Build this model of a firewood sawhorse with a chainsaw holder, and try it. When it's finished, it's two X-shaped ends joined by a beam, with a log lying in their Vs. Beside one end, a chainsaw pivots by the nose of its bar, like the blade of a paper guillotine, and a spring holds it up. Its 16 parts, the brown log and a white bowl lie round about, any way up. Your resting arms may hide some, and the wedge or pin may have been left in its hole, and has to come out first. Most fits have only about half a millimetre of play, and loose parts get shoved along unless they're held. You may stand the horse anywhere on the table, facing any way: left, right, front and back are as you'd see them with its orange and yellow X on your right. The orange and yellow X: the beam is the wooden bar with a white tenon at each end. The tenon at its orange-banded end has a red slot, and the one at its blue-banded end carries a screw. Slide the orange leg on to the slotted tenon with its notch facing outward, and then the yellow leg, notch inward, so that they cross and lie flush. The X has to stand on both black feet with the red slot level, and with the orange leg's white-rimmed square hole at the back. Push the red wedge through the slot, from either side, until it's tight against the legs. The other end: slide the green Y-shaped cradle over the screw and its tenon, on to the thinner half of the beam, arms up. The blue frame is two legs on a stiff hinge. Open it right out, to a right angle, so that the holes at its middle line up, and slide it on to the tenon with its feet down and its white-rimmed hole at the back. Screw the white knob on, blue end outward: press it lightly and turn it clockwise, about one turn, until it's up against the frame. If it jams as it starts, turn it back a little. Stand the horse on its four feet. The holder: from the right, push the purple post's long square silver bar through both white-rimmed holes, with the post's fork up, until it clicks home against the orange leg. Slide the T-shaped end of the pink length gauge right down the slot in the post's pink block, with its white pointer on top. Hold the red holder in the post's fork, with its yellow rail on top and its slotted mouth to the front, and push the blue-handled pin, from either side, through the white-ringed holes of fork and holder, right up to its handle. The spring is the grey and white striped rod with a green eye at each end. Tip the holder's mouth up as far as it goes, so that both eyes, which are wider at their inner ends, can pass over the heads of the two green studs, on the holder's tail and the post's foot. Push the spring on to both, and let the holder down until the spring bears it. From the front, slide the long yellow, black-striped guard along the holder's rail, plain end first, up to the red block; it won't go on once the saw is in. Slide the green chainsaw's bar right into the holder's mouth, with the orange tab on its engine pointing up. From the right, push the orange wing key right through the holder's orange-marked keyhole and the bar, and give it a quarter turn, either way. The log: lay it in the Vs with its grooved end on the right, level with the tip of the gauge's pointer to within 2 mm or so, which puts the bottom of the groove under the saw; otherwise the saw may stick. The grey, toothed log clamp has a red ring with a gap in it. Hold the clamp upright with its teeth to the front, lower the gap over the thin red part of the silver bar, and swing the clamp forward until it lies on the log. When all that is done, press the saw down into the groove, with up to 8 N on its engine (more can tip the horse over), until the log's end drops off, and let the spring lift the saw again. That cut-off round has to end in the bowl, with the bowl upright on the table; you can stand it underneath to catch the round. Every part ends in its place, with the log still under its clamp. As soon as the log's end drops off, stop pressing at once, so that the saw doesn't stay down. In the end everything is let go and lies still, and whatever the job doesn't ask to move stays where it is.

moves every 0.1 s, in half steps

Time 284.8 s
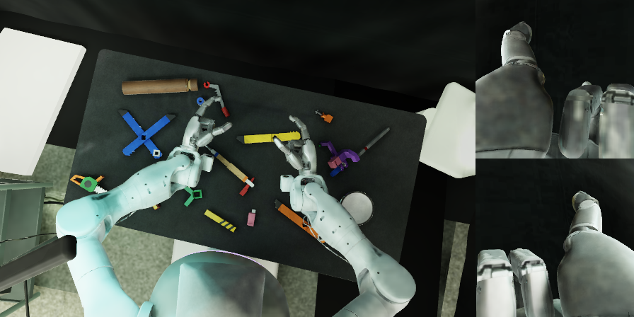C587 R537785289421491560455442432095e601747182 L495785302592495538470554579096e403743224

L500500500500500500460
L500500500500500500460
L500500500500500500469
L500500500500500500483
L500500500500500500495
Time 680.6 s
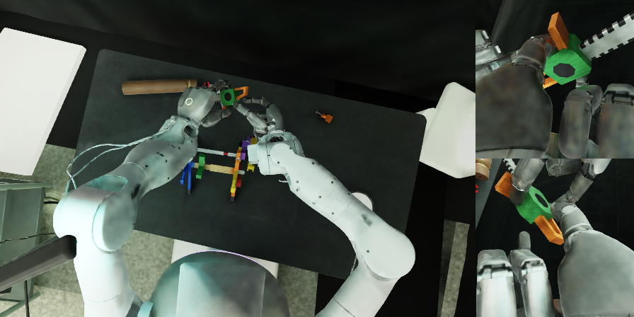C587 R507760306418537542448421467043e586714213 L497766312557578526484480597041e437677236

R495498506
R495502503500502500500
R497502503498504499500
R495502503498506499500e484470510
R493502505498504499500e481464511
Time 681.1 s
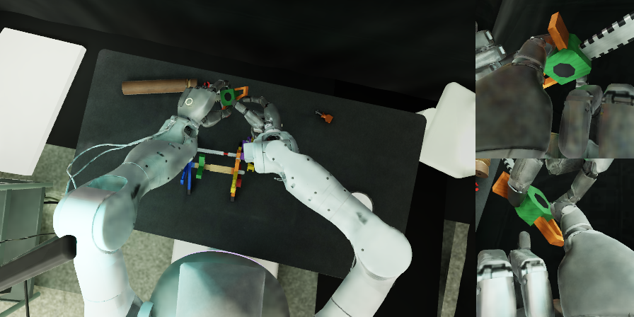C587 R505761307420539545446421471043e583709215 L497766312557578526484480597041e437677236

R495500506500504497500
R493502505498504499500
R493504505498504499500
R495504503498506499500e481474508
R494502501e482466506
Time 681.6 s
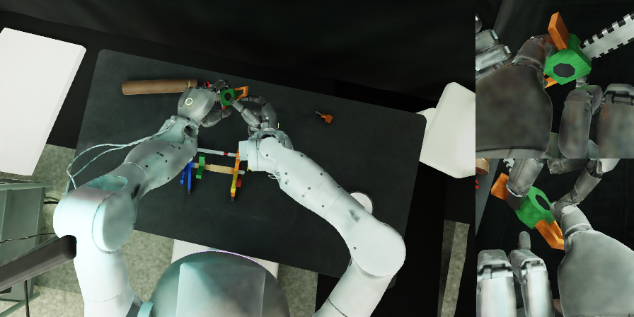C587 R504762308422540548444421474043e580706217 L497766312557578526484480597041e437677236

R497496503
hold
hold
hold
R494504501
R492506504
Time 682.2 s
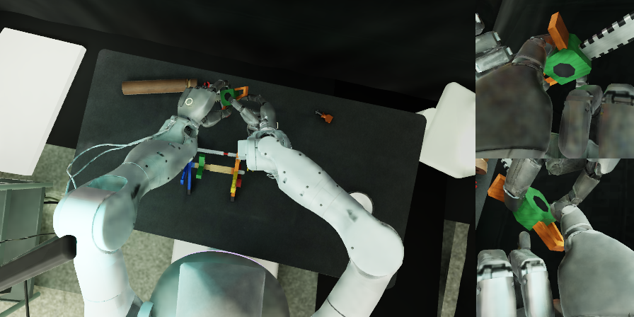C587 R503762309422541548443422474043e578704217 L497766312557578526484480597041e437677236

R491506505498498499500
R491506505e482480506
R492506504e482478506
R493502505
R495504503
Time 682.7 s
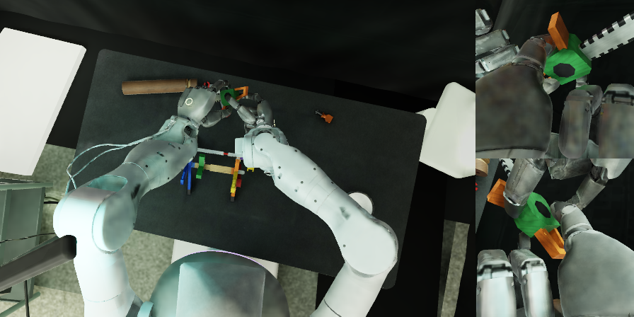C587 R501763310422541547443422474043e574701219 L497766312557578526484480597041e437677236

R493504502
R493504502
R495504503e486486504
R495504503501498498490e485482503
R495502503501498498490
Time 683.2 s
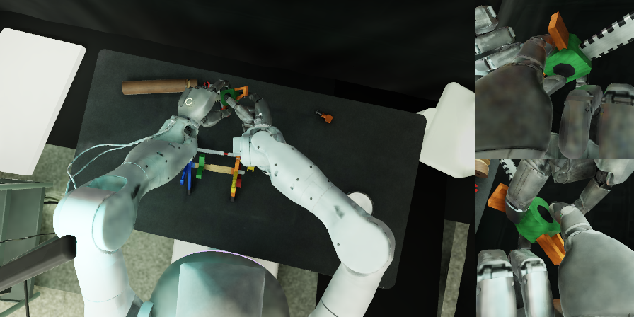C587 R500764311422542547443423473041e572700220 L497766312557578526484480597041e437677236

R493504502
R493504502
R493504502
R493504502
R496502502e488490503
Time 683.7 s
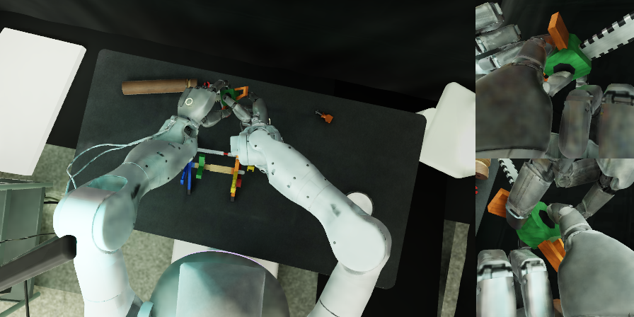C587 R498765312422542547443422473036e570700221 L497766312557578526484480597041e437677236

R499500502500500500466e492488501
R500498500500500500466
R500500500500500500480
R500502500500500500480
R500502500500500500480
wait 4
L500500500500500500520
L500500500500500500520
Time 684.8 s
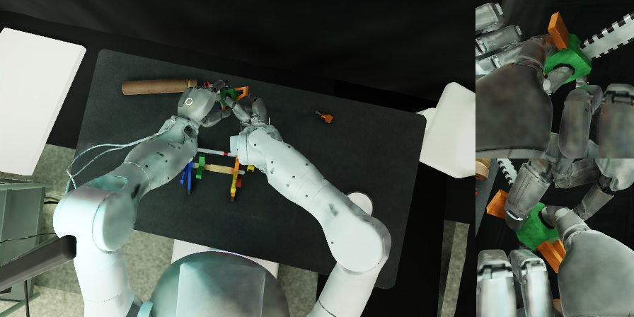C587 R498765312422541547443422473024e569699221 L497766312557578526484480597047e437677236

L500498500500500500516
hold
hold
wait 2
L478470490
L455438479
